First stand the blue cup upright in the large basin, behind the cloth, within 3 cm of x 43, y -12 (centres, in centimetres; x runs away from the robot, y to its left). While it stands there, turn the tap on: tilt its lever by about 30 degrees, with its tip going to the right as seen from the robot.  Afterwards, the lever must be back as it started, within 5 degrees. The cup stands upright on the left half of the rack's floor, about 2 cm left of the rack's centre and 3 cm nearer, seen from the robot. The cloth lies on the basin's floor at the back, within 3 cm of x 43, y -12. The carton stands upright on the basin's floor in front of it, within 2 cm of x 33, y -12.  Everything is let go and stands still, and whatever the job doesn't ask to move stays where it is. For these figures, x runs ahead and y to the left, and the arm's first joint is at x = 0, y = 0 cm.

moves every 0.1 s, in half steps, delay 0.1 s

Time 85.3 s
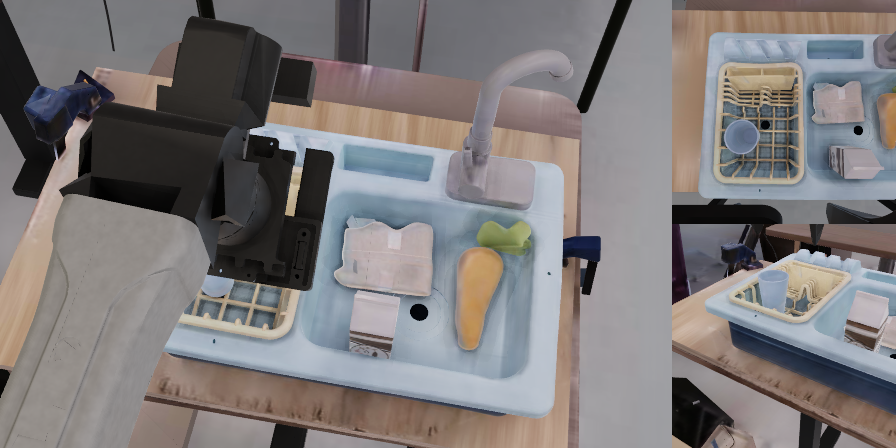C559 R483646329508589545598500482074

hold
hold
hold
hold
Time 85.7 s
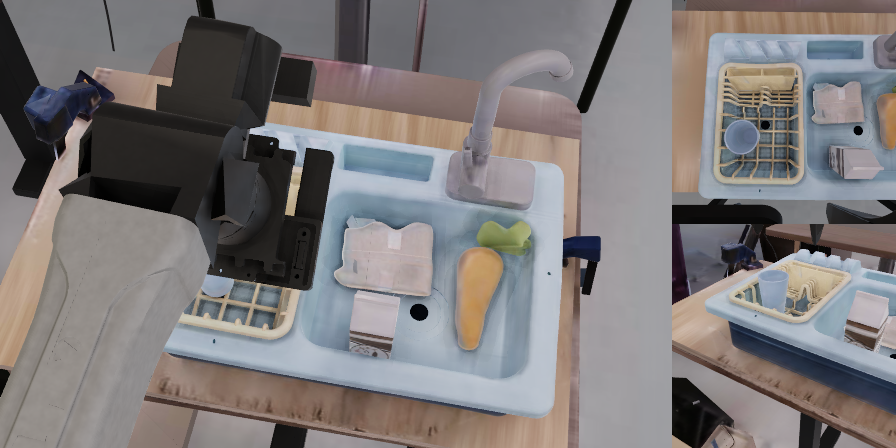C559 R483646329508589545598500482074

hold
hold
hold
hold
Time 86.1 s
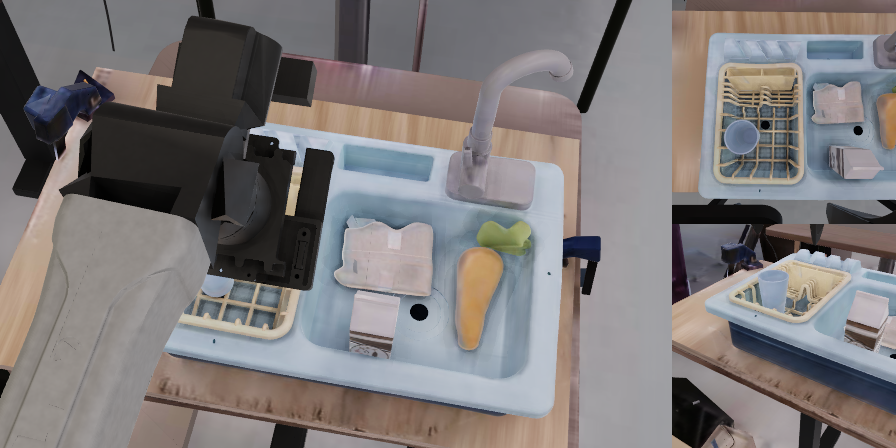C559 R483646329508589545598500482074

hold
hold
hold
hold
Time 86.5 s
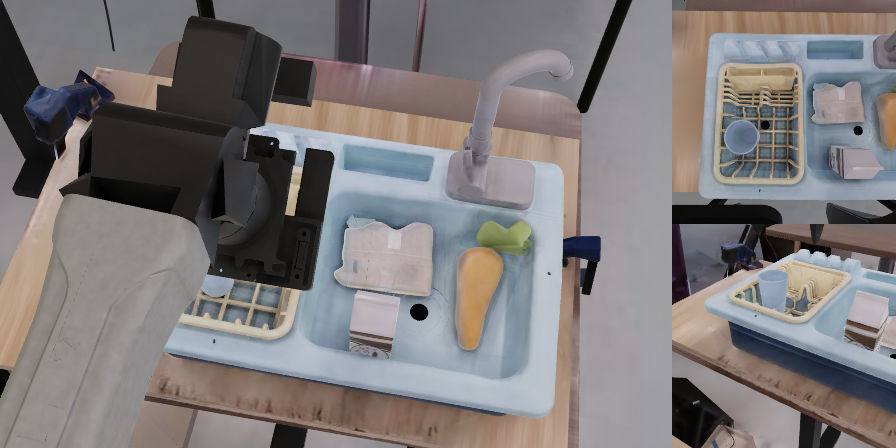C559 R483646329508589545598500482074

done
